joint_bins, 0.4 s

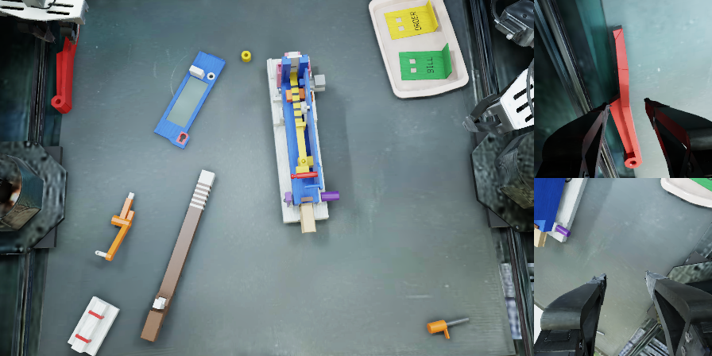R joints -17 -55 44 2 75 44, 40 -299 220, 11 41 -91, 50 -81 -31, 35. L joints 72 1 34 1 53 -11, 291 375 56, 2 0 -100, -15 -99 -1, 32. Camera -199 8 874, 24 0 -97, -4 -100 -1

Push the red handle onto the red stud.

128 128 128 128 128 128 146 128 128 128 128 128 128 133
